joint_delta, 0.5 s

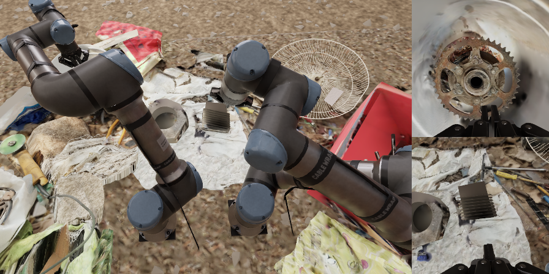R joints -27 -40 -117 -101 72 78, 279 -108 373, 37 3 -93, -29 -95 -15, 0. L joints -52 -126 -63 -81 90 19, 666 519 195, 1 0 -100, 32 -95 0, 8. Camera -188 -23 984, 50 -1 -87, -6 -100 -2

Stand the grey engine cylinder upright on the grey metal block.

R429482477564538471499 L490528509460496496492
